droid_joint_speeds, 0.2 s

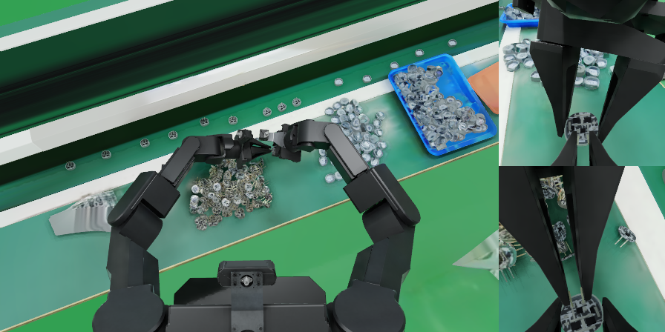R joints -49 24 49 -68 -44 54 61, 504 -88 90, 12 45 -89, 99 -11 8, 28. L joints 46 -13 -53 52 31 -55 0, 500 -60 102, 9 -96 -26, -99 -10 2, 8. Camera 27 -2 1226, 35 0 -94, -2 -100 0

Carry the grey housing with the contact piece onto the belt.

[0.00, 0.00, 0.00, 0.00, 0.00, 0.00, 0.00, 0.77, -0.01, 0.00, 0.01, 0.02, 0.01, 0.01, -0.02, 0.97]
